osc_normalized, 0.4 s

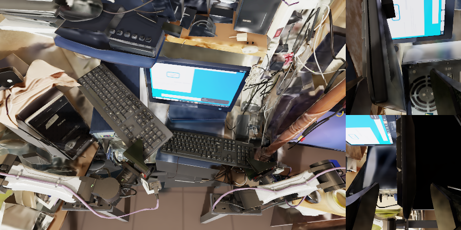R 181 -390 15, 90 44 0, 0 1 -100, 70. L 144 83 247, 83 -56 -4, 1 9 -100, 70. Camera -129 -21 911, 53 -1 -85, 2 -100 3

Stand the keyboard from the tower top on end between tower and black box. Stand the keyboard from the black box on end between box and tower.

[0.033, 0.035, 0.002, 0.005, -0.002, 0.031, 0.83, 0.027, -0.045, -0.005, 0.009, 0.000, -0.001, 0.81]
